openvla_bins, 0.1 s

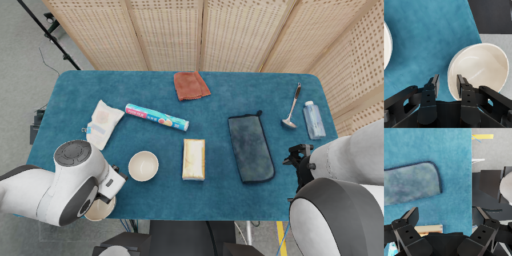R 251 136 448, 0 41 91, -7 91 -40, 85. L -315 222 652, -18 52 84, -47 70 -53, 28. Camera 763, 0 -37 -93

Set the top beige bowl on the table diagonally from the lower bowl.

128 128 128 128 128 128 255 131 120 115 128 128 128 171
